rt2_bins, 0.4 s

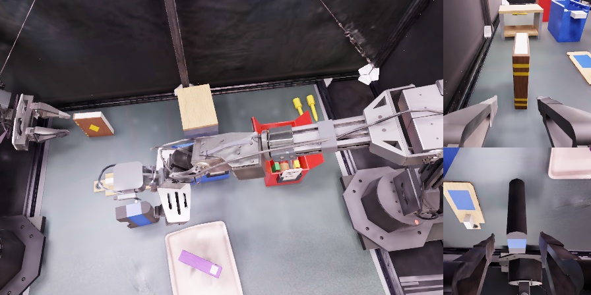R 59 82 134, -4 56 -83, -100 -8 0, 47. L 332 334 62, 0 -94 -34, -100 0 -2, 42. Camera -122 -38 732, 43 -6 -90, -14 -99 0

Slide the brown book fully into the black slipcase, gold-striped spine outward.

0 128 128 128 128 128 128 27 128 128 128 128 128 128 53
